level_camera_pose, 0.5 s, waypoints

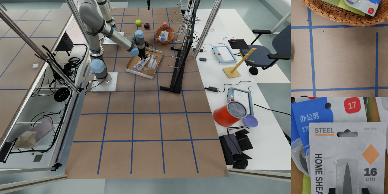R -37 947 1013, 10 99 2, 84 -7 -53, 30. L 26 643 1484, 0 100 0, 1 0 -100, 87. Camera 997, -1 87 48, 100 1 0
R491737503510599502584493447030 L507661621500600500501500400087

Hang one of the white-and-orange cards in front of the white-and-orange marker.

R491739503510600502584493447030
